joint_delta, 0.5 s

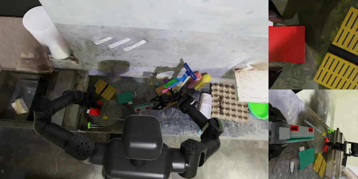R joints -33 -47 66 -80 -26 -16 64, 354 -96 86, -25 83 -50, 96 29 0, 48. L joints -79 69 -122 -95 118 44 19, 314 353 14, -2 -16 -99, -9 -98 16, 99. Camera 37 29 1284, 34 2 -94, 8 -100 1

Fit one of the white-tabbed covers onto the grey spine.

R500500500500500500500455 L510491497507497489495493
